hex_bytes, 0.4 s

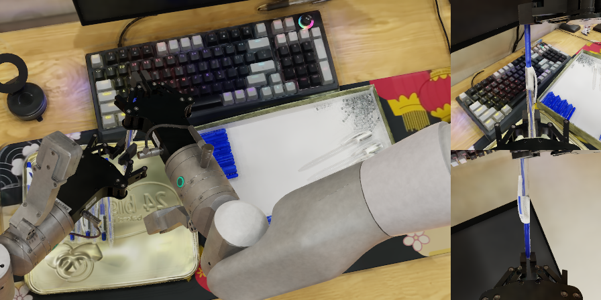R -105 827 381, -45 27 85, -87 -35 -34, 5. L -137 944 334, 55 35 76, 82 -6 -57, 8. Camera 1075, 0 94 33, 100 0 0

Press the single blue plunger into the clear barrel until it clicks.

865800803800800800FFF800800800800800800FFF
